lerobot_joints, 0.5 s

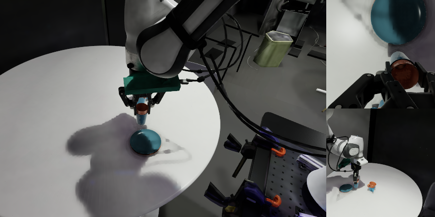R joints 1 26 2 -121 -1 147 53, 576 31 77, 0 1 -100, 76 65 0, 41. Camera 338 429 519, 28 -68 -68, -88 -46 10
{"j1.pos": 1.1, "j2.pos": 26.1, "j3.pos": 2.1, "j4.pos": -121.1, "j5.pos": -0.6, "j6.pos": 147.1, "j7.pos": 53.4, "grip.pos": 46}

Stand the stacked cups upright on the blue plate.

{"j1.pos": 2.5, "j2.pos": 19.5, "j3.pos": 5.9, "j4.pos": -130.1, "j5.pos": -3.7, "j6.pos": 149.7, "j7.pos": 44.0, "grip.pos": 33}
